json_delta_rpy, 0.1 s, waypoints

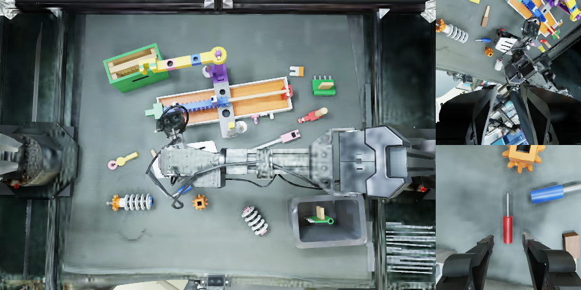R -1 59 22, 2 -9 -100, -31 95 -10, 38. L 2 300 329, 0 -68 -73, 74 -50 46, 27. Camera -5 -7 717, 7 1 -100, 1 -100 0

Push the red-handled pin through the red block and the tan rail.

{"right": {"position": {"x": 1.0, "y": -1.6, "z": -9.0}, "rotation": {"roll": -0.4, "pitch": -0.5, "yaw": -0.3}, "grip": 0.61}, "left": {"position": {"x": -0.2, "y": 0.1, "z": 0.1}, "rotation": {"roll": -0.1, "pitch": 0.2, "yaw": -0.4}, "grip": 0.44}}
